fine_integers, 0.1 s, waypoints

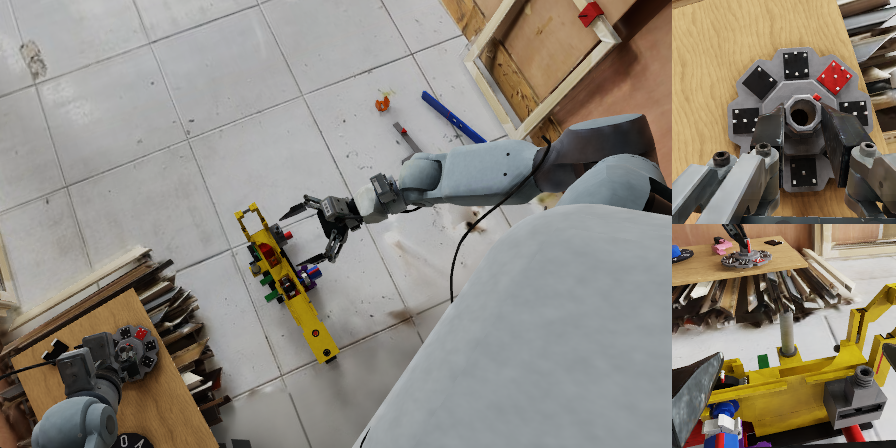R 389 -149 134, 52 80 -29, 84 -54 0, 101. L 505 201 126, 40 -27 -87, -60 -80 -2, 22. Camera 124 44 1181, 19 -26 -95, -80 -60 0
38885,-14869,13427,-18871,-10308,-13945,10090,50456,20112,12643,27640,-9272,7243,2216

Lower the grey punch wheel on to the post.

38819,-14775,13437,-18853,-10371,-13956,10135,50838,20079,16082,27727,-9253,7277,0
